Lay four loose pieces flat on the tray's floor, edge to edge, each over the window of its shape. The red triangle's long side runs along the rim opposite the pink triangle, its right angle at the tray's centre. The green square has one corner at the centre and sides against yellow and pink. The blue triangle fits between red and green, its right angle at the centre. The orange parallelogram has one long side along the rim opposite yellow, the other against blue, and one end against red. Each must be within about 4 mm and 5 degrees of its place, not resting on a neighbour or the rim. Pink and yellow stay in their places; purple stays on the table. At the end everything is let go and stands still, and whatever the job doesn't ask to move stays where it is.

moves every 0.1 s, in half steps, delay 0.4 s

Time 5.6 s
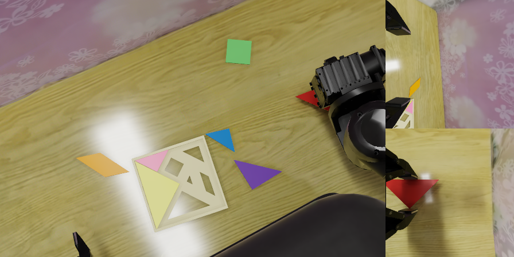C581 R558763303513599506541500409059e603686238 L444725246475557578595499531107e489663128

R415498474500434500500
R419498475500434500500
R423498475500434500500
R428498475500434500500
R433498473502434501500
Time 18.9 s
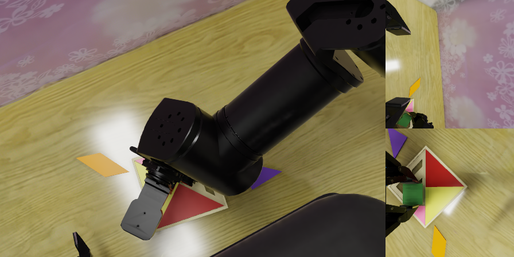C581 R492768275500600500410501544041e552658296 L444725246475557578595499531107e489663128

hold
hold
hold
hold
hold
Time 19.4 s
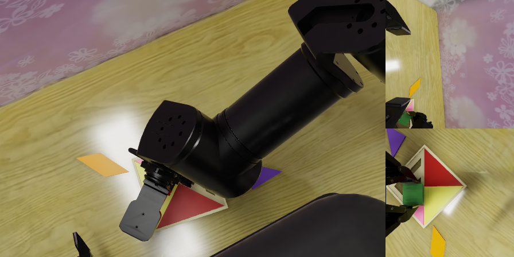C581 R492768275501600499410501544041e553659295 L444725246475557578595499531107e489663128

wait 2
R499502502
R499506502501502503500
R498508499
R502508496
R501506498
R499502497e507510494
Re507510494
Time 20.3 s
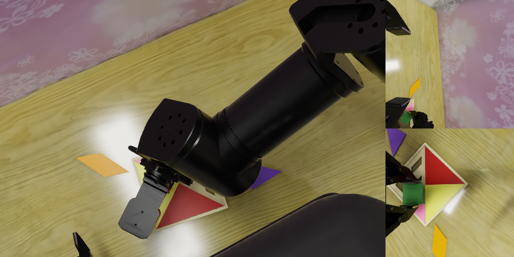C581 R492768275500600500411500545041e553659295 L444725246475557578595499531107e489663128

R501502494
R501502494
hold
hold
hold
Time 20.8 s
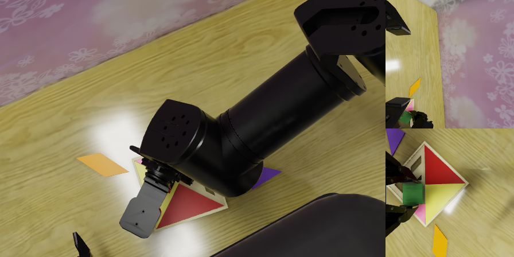C581 R492769276499600500411499546041e554661294 L444725246475557578595499531107e489663128

hold
hold
hold
hold
R499500502500500500514
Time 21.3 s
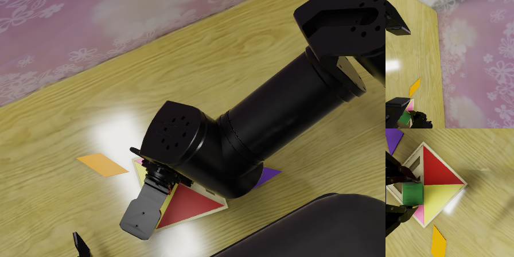C581 R492769275499600500411499545041e554661294 L444725246475557578595499531107e489663128

R499500502500500500508
R500496500500500500505
R500494500
R499488502
R498484504
R498488504e511504501
R499494502e510508498
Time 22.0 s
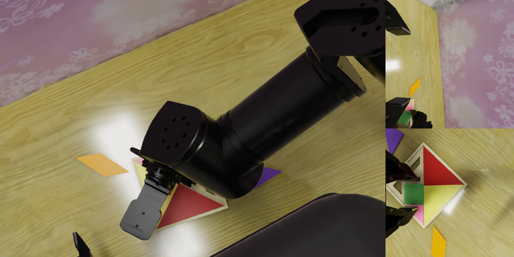C581 R492769275499600500411500545050e554661294 L444725246475557578595499531107e489663128

hold
hold
hold
hold
R510494511500492500500 L514504509498508499460
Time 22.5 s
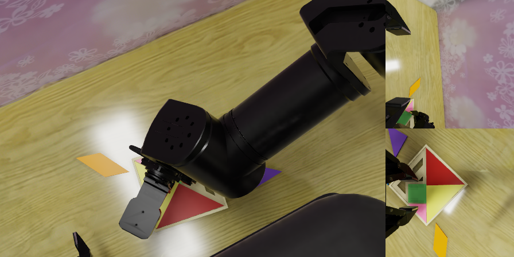C581 R492767275499600500411499545050e556661295 L444725246475557578595499531107e489663128

R520486523500484500500 L526508514495516497460
R545482554503464499500 L557518533487534499460e408520503
R563480573503446499500 L581524549485550500460e381534519
R583484596503438499500 L597526561482562500471
R588486600503434499500e560432541 L600530564482564500482
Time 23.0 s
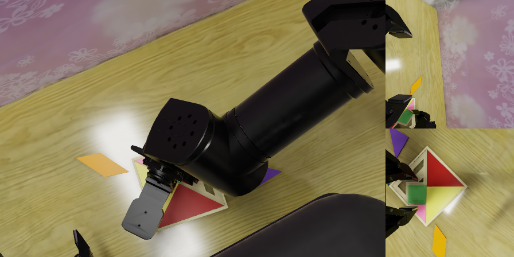C581 R493766276499600499409500542050e558659296 L446726246478558578596499528091e486664128

R592490607504434497500e550440530 L597528567482566505494
R591492604504434497500 L594530564481566507500
R587490607503434499500 L590530562482566509500
R588490605504434497500 L585532559483566512500
R588490605504436497500 L578532556486566516500
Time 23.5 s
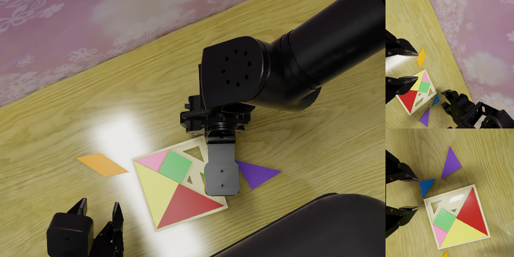C581 R510762293499600499400499491050e569644307 L468734258514571569598499481040e461674139

R588490600504436497500 L570532553488566516500
R576490588504444497500e506478505 L562534547489566519500
R564490572504454497500e509484504 L558534547490566522500
R540494547501470498500 L551534542492566523500
R528496531501482498500 L544534538493566523500
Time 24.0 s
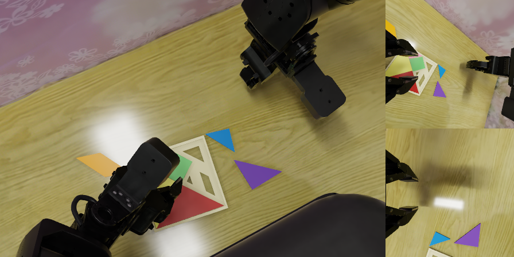C581 R531760317499600499424499435050e572633311 L490743270540583539571498430039e440682174

R513498515500492500500 L535538534497566525500
R506498507 L530538534500566524500
R503498504 L524538529502566525500
R503498504 L520538527503564526500
L518538524505560522500
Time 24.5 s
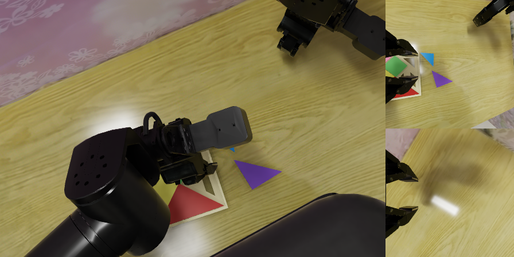C581 R542759330500600500448500415050e573629312 L505752279539592507520499402039e438678210

L514538522506554520500
L505538518506540516500
L506534511506530511500
L497526505503516508500
L498514504501506503500
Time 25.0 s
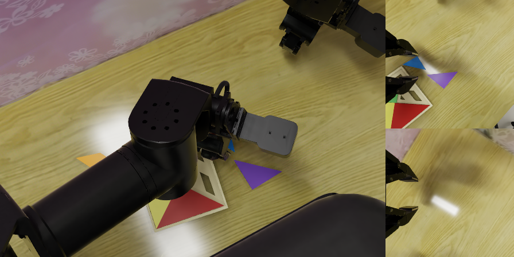C581 R543759330500600500448500414050e573629312 L513761286520598493464500407039e448671231

L496506503
Le505508494
hold
hold
hold
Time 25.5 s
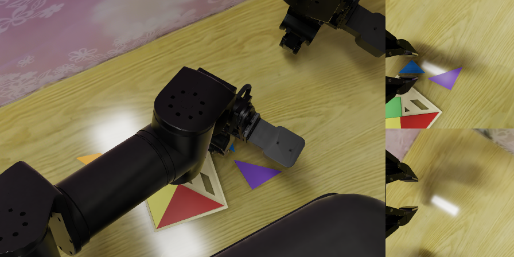C581 R543759330500600500448500414050e573629312 L514767288512599493448500415039e456670236

hold
hold
hold
hold
hold
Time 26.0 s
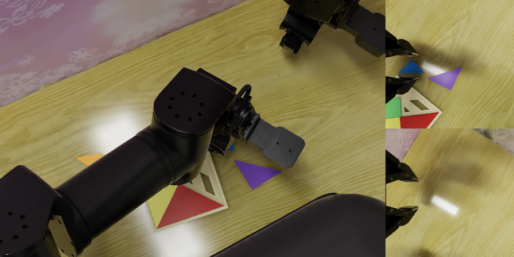C581 R543759330500600500448500414050e573629312 L514767287512599493448500415039e456670235

hold
L498506499
L498510499
L498512499
L501508498499500502500
L501508498
L504508500
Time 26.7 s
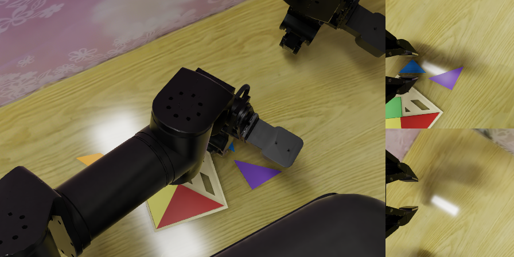C581 R543759330500600500448500414050e573629312 L513768288512599493448500415039e456671235

L503510499
L503508499e506510492
L503504499e504510491
L505504498
hold
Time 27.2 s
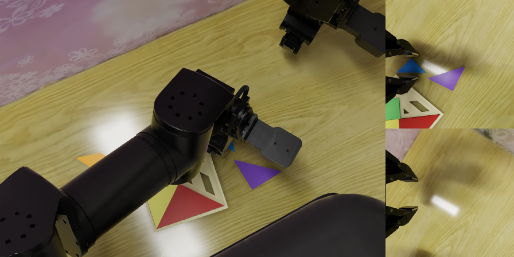C581 R543759330500600500448500414050e573629312 L513770287511599492448499414039e458671235

hold
hold
hold
L500500500502500501484
L500500500500500500484
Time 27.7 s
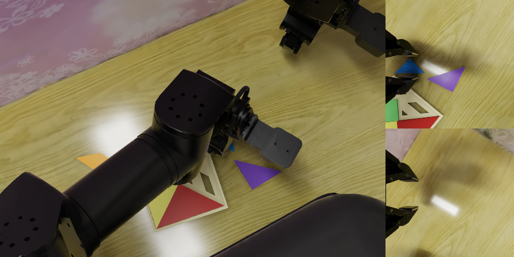C581 R543759330500600500448500414050e573629312 L513771287511599492448499415039e459672234

L499500497500500500488
L497500496500500500495
L497488496500500500495
L498474499499500502495
L502464505500488500505
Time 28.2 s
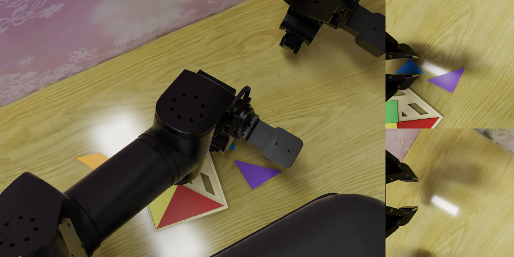C581 R543759330500600500448500414050e573629312 L513771288511599493448500415028e459672234

L504462511503476499500
L503476504501458498500
L506488501501444498500
L507494499501436498500e524538458
L508494502502432496500e533538458
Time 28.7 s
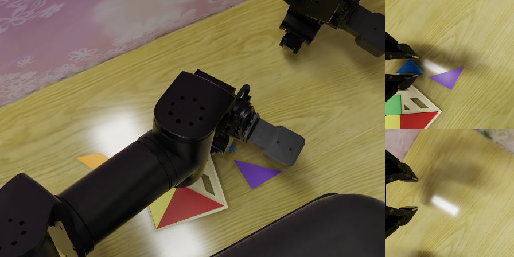C581 R543759330500600500448500414050e573629312 L513767287511599493453498412028e457673233

L512496497500430496500
L511494501502432496500
L511494501502432496500
L508496502501432498500
L504496497499430497500
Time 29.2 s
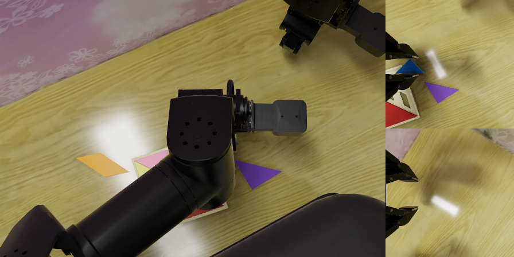C581 R543759330500600500448500414050e573629312 L512765287512599500506499400028e460679226

L483488503501426503500
L474486490500418504500
L467484476498410504500
L466486464497406501500e516538432
L462488454496402498500e524546410
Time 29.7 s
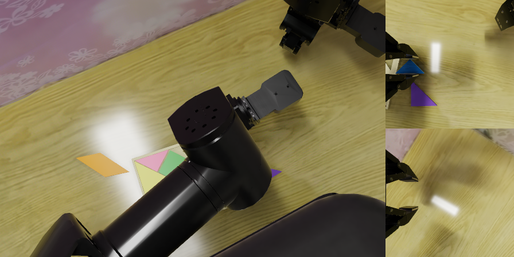C581 R543759330500600500448500414050e573629312 L514766286513599507557498418028e466682223

L455492450496400498500e529548395
L448496447496398498500e534546385
L448500447495402497500e538538385
L452504447495414497500e537526396
L467506458496442498500
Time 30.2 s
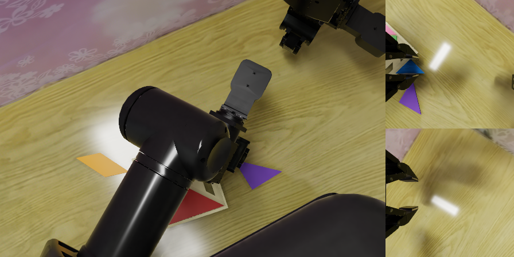C581 R543759330500600500448500414050e573629312 L509765283506599515592500460028e468685217

L476504471501462498500
L480508482501478498500e482504467
L483514485500490500500e464500483
L486512496
L495506502
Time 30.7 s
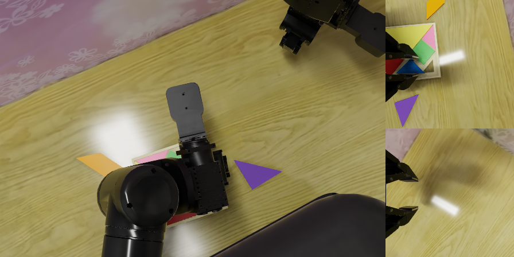C581 R543759330500600500448500414050e573629312 L500765272497599513597499525028e475692195

L497500505
L495498506e482498505
L495496506e482498505
L492496507
L495496506
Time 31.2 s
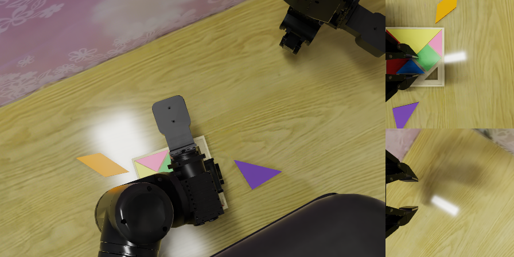C581 R543759330500600500448500414050e573629312 L498768269497599513595499532028e471692191

L497496505
L498498504
hold
hold
hold
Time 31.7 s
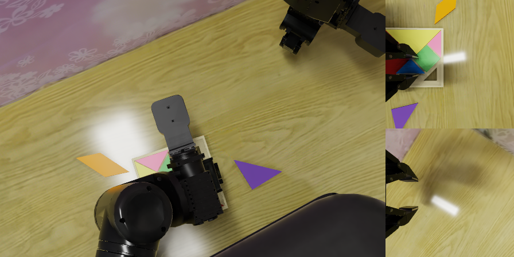C581 R543759330500600500448500414050e573629312 L497768269497599513595499532028e470692191

L501502498
L503504499502498501500
L503506499
L504508495e475498506
L502506496e474498508
L495504497
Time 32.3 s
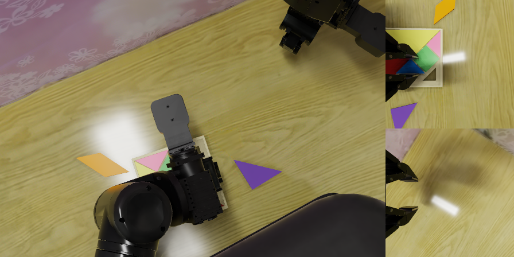C581 R543759330500600500448500414050e573629312 L497768270496599514595499532028e469692192

hold
hold
hold
hold
L500500500498500499514
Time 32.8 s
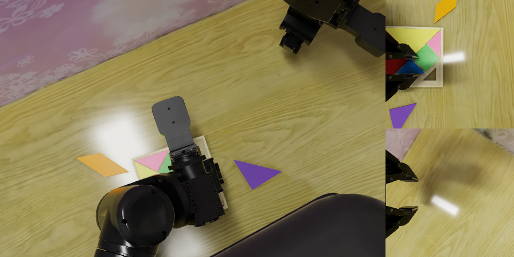C581 R543759330500600500448500414050e573629312 L497769270496599514595499532028e466692192

L500500500498500499508
L499496502500500500505
L500494500e480496506
L500488500e475496506
L497484501
L501488503
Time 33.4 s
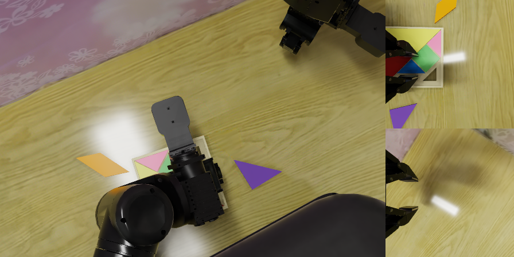C581 R543759330500600500448500414050e573629312 L497769270496599513595499533036e466692192

hold
hold
hold
hold
hold
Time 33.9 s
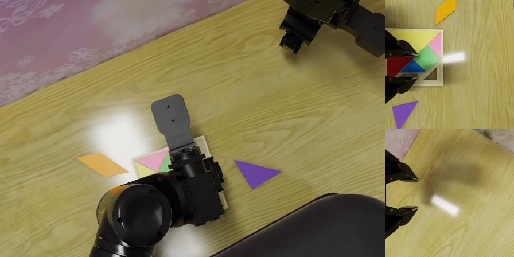C581 R543759330500600500448500414050e573629312 L497766270496599514595499533036e463691193

hold
L488496503498494499500
L474492503498486499500
L440492510494470499500
L417492512491458496500e474496499
L397496518491448496500e466494502
L387498520490446498500
L397502518491450496500
L404506517494452495500
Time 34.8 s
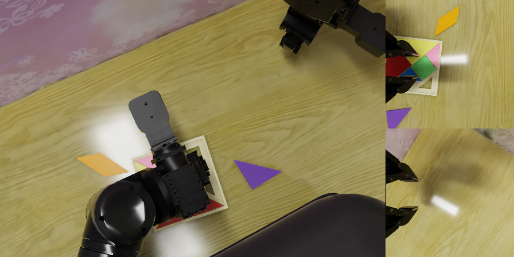C581 R543759330500600500448500414050e573629312 L490765271496599510589499546036e462691192

L428514513495464496500e471490511
L447518510497474496500e467490513
L469516505498488499500
L488512501
L499506502
